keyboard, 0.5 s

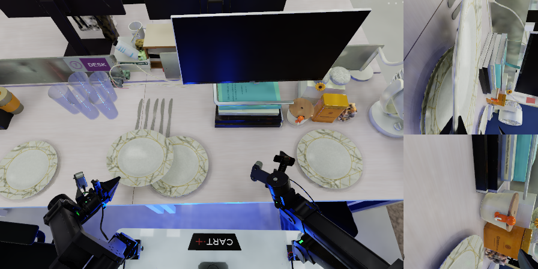R 251 835 281, 16 50 85, 11 -87 49, 87. L -334 812 217, 54 34 77, 20 -94 28, 4. Camera 927, -4 90 43, 100 4 0

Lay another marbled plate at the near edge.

R> a55 f3 w4 i1 q13 j1 L> a36 f1 s7 k1 q7 j1 x4
